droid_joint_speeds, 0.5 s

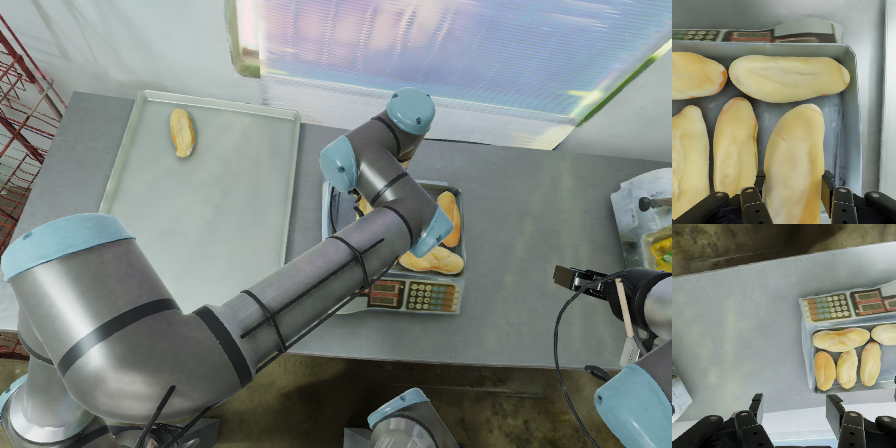R joints 37 -126 112 -95 -71 -42, 359 -419 419, 45 -7 -89, 13 99 -1, 61. L joints 43 -58 70 -102 -90 -49, 575 -127 188, 0 0 -100, -3 100 0, 51. Camera 165 26 972, 40 -9 -91, 6 -99 13

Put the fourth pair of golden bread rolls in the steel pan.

[0.00, 0.00, 0.00, 0.00, 0.00, 0.00, 0.30, 0.00, 0.01, 0.02, -0.03, 0.00, -0.01, 0.43]
